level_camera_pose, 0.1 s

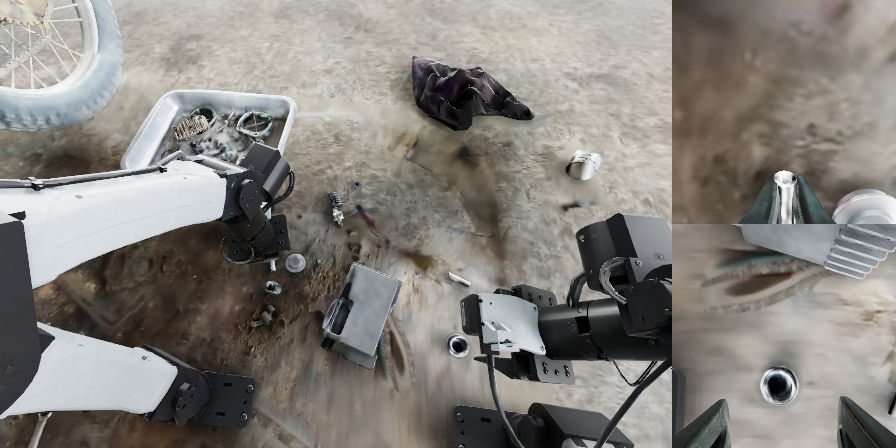R 176 452 51, -50 87 5, 8 -2 100, 54. L -156 544 213, 0 100 1, 98 0 20, 9. Camera 562, -5 89 45, 100 5 0
R544613263450587505508498600054 L461636303500600501598500520009

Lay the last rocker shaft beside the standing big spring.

L460637303500600500598500522000
